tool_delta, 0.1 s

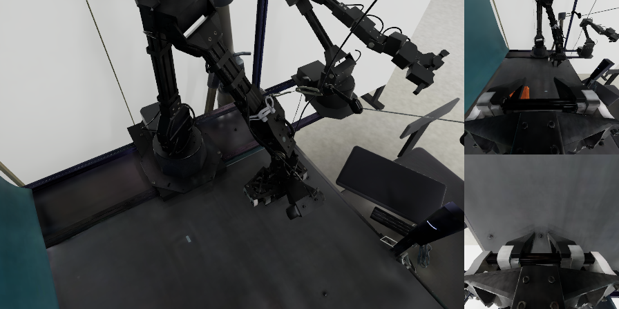R 101 671 367, 0 100 -1, -86 0 -51, 29. L 197 416 -83, -48 21 85, 87 -2 49, 66. Camera 689, 0 80 60, 100 0 0

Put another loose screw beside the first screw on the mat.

R498501505499499500492 L500500500
